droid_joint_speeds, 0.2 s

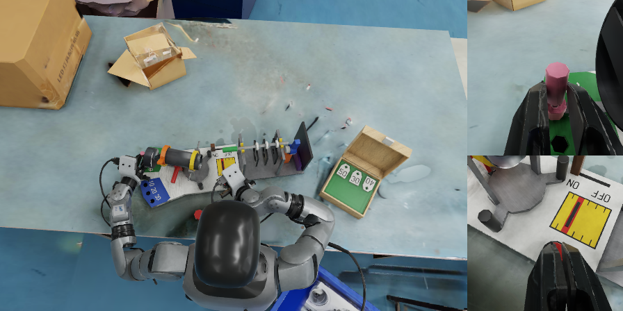R joints -54 -35 51 -30 96 44 -59, 260 33 79, 56 49 -67, 65 -76 0, 3. L joints -1 45 21 6 -34 16 -27, 327 321 54, 94 -15 -30, -16 -99 1, 15. Camera -30 9 983, 38 1 -92, 8 -100 2

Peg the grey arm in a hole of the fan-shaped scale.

[0.00, 0.00, 0.00, 0.00, 0.00, 0.00, 0.00, 0.97, -0.04, -0.08, -0.06, 0.19, 0.09, -0.18, -0.05, 1.00]
